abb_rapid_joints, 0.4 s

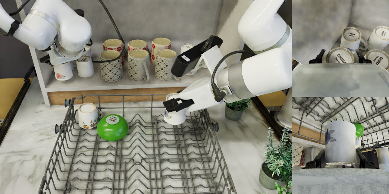R joints 32 -7 -40 -65 55 121, -88 -83 189, 54 54 -65, -70 71 1, 55. L joints 4 -12 -36 45 78 -137, 195 274 174, 67 38 -64, 49 -87 0, 58. Camera -619 48 601, 80 -8 -59, -9 -100 1
T_ROB_R: MoveAbsJ [31.7,-7.0,-40.2,-65.1,54.5,121.1], vmax, fine, tool0;
T_ROB_R: g_MoveTo 54.7;
T_ROB_L: MoveAbsJ [4.5,-12.1,-36.3,45.1,78.2,-137.0], vmax, fine, tool0;
T_ROB_L: g_MoveTo 58.0;

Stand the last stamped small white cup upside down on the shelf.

T_ROB_R: MoveAbsJ [30.7,-7.1,-39.9,-64.4,55.5,121.8], vmax, fine, tool0;
T_ROB_R: g_MoveTo 39.5;
T_ROB_L: MoveAbsJ [4.6,-12.0,-36.4,45.1,78.4,-137.4], vmax, fine, tool0;
T_ROB_L: g_MoveTo 39.6;
